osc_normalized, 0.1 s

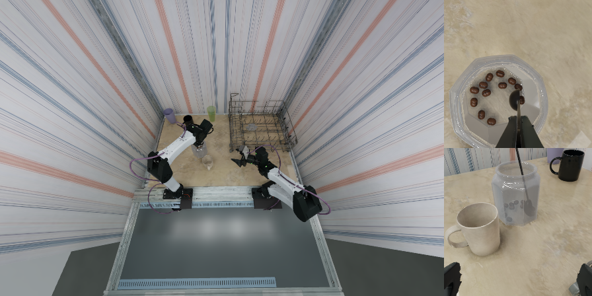R 220 -87 178, 42 86 -28, 90 -44 -1, 80. L 333 171 201, 47 26 -85, 74 -63 22, 3. Camera -167 -2 954, 49 0 -87, -1 -100 -1

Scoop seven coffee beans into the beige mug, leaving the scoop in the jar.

[0.000, 0.000, 0.000, 0.000, 0.000, 0.000, -0.77, 0.008, -0.008, 0.004, -0.006, -0.011, -0.007, 1.00]
